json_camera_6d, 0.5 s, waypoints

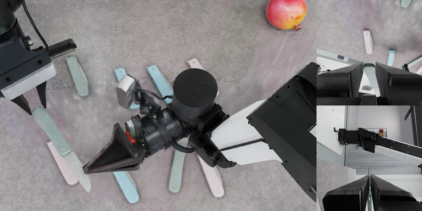R -98 90 610, -87 45 -21, 0 -41 -91, 2. L -187 -2 640, 16 71 69, 90 -39 18, 19. Camera 723, 2 -41 -91
{"right": {"position": [-0.098, 0.090, 0.610], "rotation": [0.498, 0.790, -0.358, -0.001, -0.412, -0.911], "gripper": 0.002}, "left": {"position": [-0.187, -0.002, 0.640], "rotation": [-0.397, -0.590, 0.703, 0.903, -0.389, 0.184], "gripper": 0.019}}

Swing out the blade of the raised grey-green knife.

{"right": {"position": [-0.098, 0.091, 0.611], "rotation": [0.500, 0.786, -0.364, -0.005, -0.418, -0.909], "gripper": 0.026}, "left": {"position": [-0.187, 0.000, 0.638], "rotation": [-0.400, -0.581, 0.709, 0.901, -0.390, 0.189], "gripper": 0.000}}
